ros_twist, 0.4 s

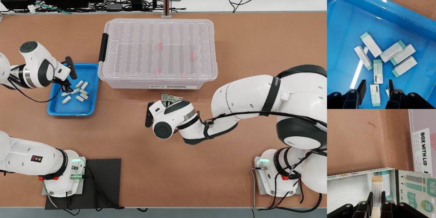R 274 5 48, 53 -7 -85, 83 -15 53, 18. L 407 554 65, -1 -1 -100, -92 -39 1, 42. Camera -82 21 1040, 35 1 -94, 0 -100 -1

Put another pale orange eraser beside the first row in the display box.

right_twist: {linear: {x: -0.001, y: -0.001, z: 0.000}, angular: {x: 0.00, y: 0.00, z: 0.00}}
right_gripper: {position: 0.000}
left_twist: {linear: {x: 0.000, y: 0.000, z: 0.000}, angular: {x: 0.00, y: 0.00, z: 0.00}}
left_gripper: {position: 0.042}
